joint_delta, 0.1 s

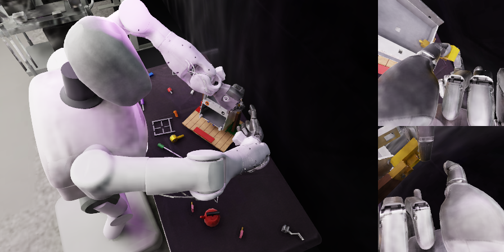R joints 101 -22 -53 53 64 32 -8, 607 -60 218, 13 94 32, -27 -28 92, 67, tips -61 -55 199, -57 -135 199, -27 -77 96, -7 -80 91, 11 -88 81. L joints 123 -11 -43 84 -128 5 -5, 581 -13 241, 75 23 -61, 34 -94 7, 12, tips -44 85 190, -45 105 191, -27 77 97, -6 80 92, 12 87 83. Camera 120 -559 1063, 22 52 -83, 92 -40 -1

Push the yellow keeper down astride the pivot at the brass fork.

R500500500500500500500503t500500500i500500500m500500500 L497501499499498499497488t500500500l500500500
